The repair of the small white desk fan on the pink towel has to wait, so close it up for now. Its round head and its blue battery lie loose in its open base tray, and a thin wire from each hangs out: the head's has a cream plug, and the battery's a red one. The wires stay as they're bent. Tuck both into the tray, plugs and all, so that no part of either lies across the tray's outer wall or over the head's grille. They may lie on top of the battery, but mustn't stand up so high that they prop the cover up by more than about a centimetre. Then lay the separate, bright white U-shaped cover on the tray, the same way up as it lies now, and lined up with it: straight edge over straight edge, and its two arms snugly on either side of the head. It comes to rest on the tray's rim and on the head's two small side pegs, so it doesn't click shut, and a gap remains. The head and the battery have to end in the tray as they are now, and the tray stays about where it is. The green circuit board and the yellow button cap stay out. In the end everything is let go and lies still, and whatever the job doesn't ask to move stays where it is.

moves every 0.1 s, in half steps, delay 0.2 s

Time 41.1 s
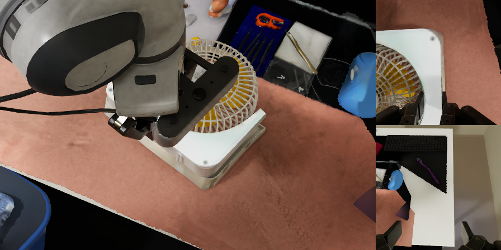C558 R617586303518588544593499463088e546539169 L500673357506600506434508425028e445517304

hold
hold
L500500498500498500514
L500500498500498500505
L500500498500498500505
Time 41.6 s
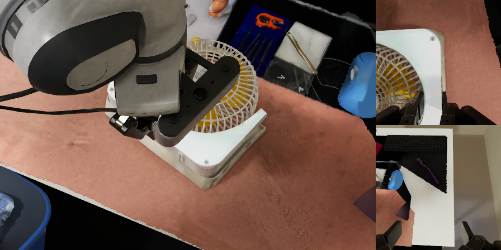C558 R617586303518588544593499463088e546539169 L500674357506600506434508425028e446517305

hold
hold
hold
hold
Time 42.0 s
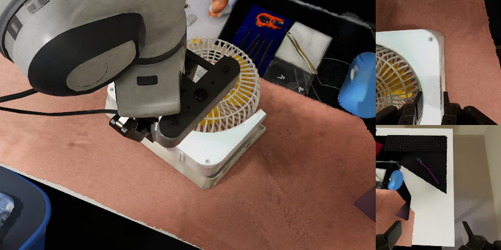C558 R617586303518588544593499463088e546539169 L500674357506600506434508425033e446517305

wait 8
L498486500
L498474500
L498452498
L495432497
L476410504
L456394514
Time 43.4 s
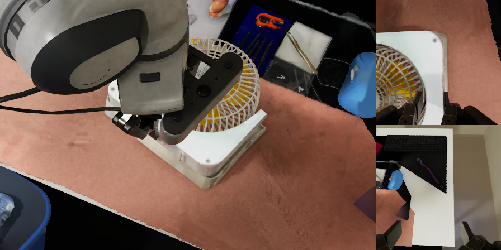C558 R617586303518588544593499463088e546539169 L502671357507600506436509424033e445516301

L432384529501504504540
L416380538501504504540
L419398534498504502540
L430418526498502500540
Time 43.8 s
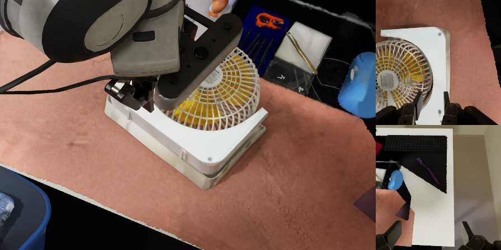C558 R617586303518588544593499463088e546539169 L497656362506600507435509424048e440512289

L455450511496502499527
L477476496496504499513
L490492488494504499500
L493500487494504499500
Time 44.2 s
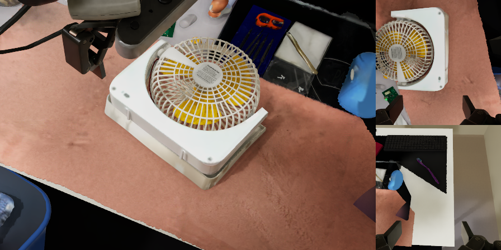C558 R617586303518588544593499463088e546539169 L489646367505599509436510424088e435511280

L493500487494504499500
L493500487494504499500
L496498491496504499500
L497496494
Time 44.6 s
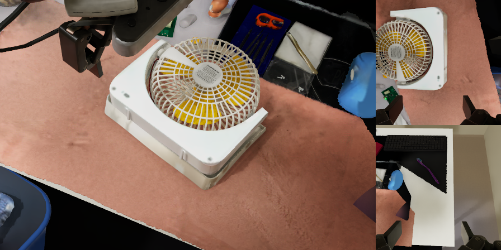C558 R617586303518588544593499463088e546539169 L488646367505600508435509424088e435511279

L497494496
L500494498
L500496498
hold
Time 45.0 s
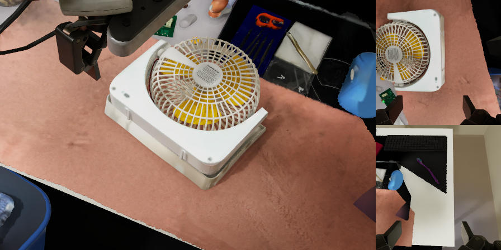C558 R617586303518588544593499463088e546539169 L488647366505600506434508425088e435511279

hold
hold
hold
hold
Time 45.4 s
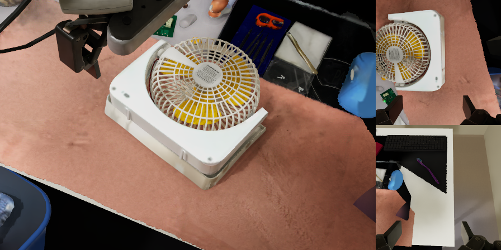C558 R617586303518588544593499463088e546539169 L488646366505600506434508425088e435511278

hold
hold
hold
hold
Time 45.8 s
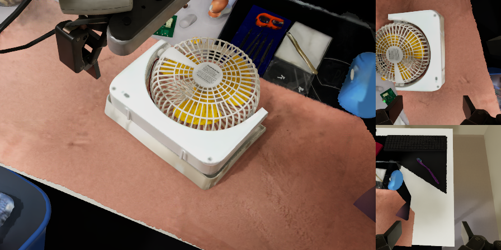C558 R617586303518588544593499463088e546539169 L488646366505600506434508425088e435511278

hold
hold
hold
hold
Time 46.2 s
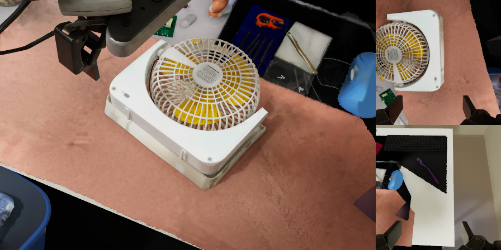C558 R617586303518588544593499463088e546539169 L488646365505600506434508425088e435511278

hold
hold
hold
hold
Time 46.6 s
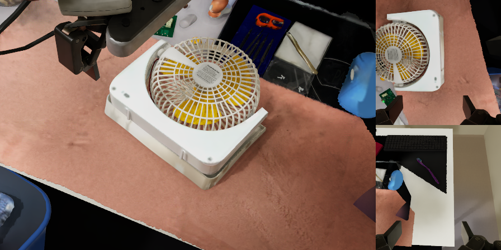C558 R617586303518588544593499463088e546539169 L488646365505600506434508425088e435511278

done
